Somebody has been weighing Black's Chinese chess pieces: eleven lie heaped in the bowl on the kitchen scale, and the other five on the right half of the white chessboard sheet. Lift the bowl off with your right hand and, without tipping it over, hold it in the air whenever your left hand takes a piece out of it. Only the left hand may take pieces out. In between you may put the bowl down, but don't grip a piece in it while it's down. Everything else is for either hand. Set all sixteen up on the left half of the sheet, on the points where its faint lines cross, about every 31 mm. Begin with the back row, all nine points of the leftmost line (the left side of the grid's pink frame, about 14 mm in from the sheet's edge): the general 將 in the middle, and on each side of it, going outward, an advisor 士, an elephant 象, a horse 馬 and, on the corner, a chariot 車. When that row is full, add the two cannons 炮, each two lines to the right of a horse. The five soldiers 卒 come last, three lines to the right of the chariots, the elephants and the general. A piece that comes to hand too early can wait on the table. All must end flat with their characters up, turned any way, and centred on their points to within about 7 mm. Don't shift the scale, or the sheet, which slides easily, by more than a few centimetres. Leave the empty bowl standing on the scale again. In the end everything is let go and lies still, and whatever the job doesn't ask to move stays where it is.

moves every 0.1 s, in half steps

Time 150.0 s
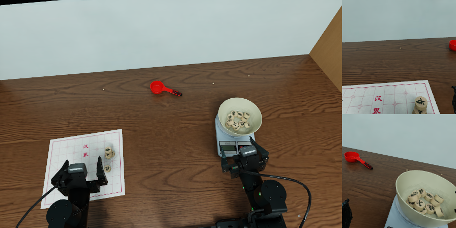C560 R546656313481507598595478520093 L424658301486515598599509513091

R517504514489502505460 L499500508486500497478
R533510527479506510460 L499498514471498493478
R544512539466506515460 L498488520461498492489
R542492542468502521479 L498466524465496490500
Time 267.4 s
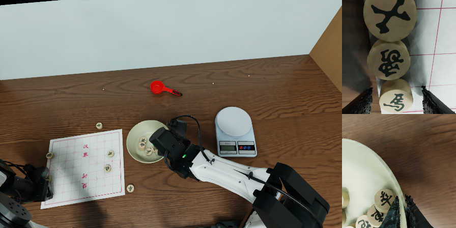C560 R492679327485574565597524495008 L376701280505600497599495511039

L483442512514500520500
L480428514518500524500
L498426516514500518500
L518428518507500511500
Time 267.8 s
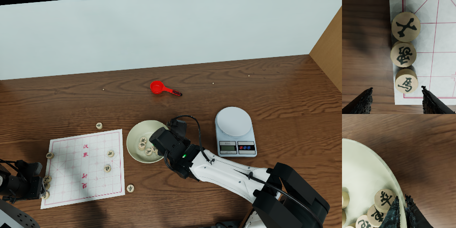C560 R492679327485574565597524495008 L374692282496600504599504511039

L545446531
L557456548504498504500
L563466555506496503500
L567470551504492500500
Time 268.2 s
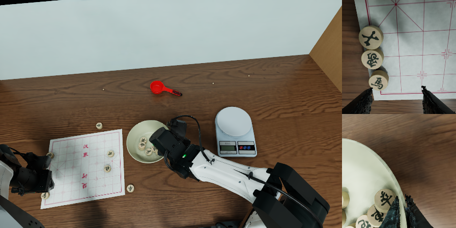C560 R492679327485574565597524495008 L384687287496600503600503507039

L571472551504492500500
L573472550504490502500
L571470551506490503500
L571470551506488503500
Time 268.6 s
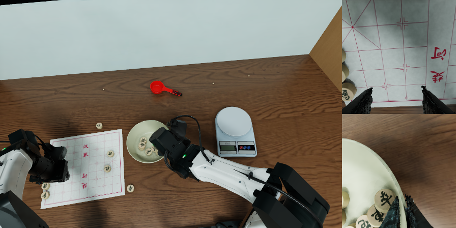C560 R492679327485574565597524495008 L397686295498600502600502506039

L571470551506488501500
L571468555506488501500
L571468555506488501500
L573472556506490501500
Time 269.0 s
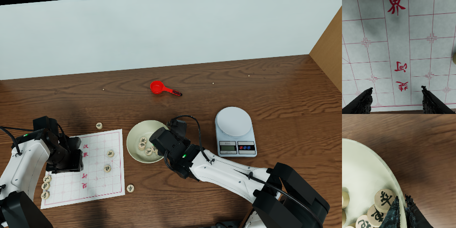C560 R492679327485574565597524495008 L409683303498600503600502506039

L573478552502490498500
L575482550500490498500
L573482550502488498500
L551484535502488498500
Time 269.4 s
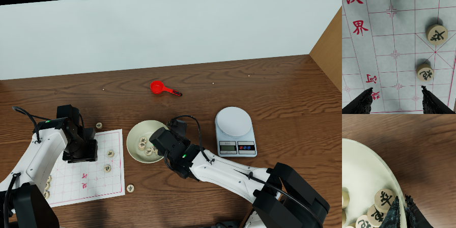C560 R492679327485574565597524495008 L420682310499600502600501507039

L545490531502490498500
L545496529500492498500
L549498531500494498500
L543498528502494498500
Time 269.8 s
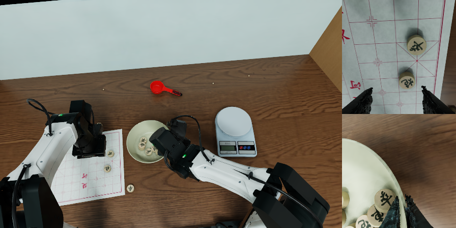C560 R492679327485574565597524495008 L426683314499600501600501509039

L528502521502494498500
L519506514502494498500
L513510511
L513510509
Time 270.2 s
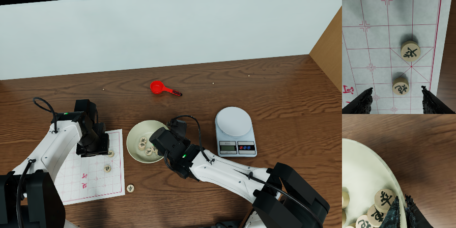C560 R492679327485574565597524495008 L428684316499600502599500511039

L512514503
L512518497
L513522493
L513518489
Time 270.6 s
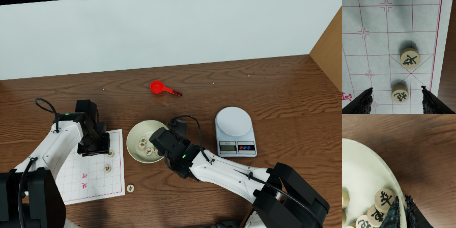C560 R492679327485574565597524495008 L428686317499600503599500511039

L513512489
L513508491
L513506493
L513506493
